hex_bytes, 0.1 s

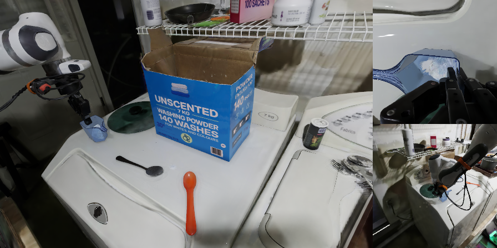R -390 372 602, 15 98 -13, -75 20 63, 3. Camera 439, -5 57 82, 100 9 0

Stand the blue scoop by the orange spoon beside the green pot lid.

80580881D805808805FEB
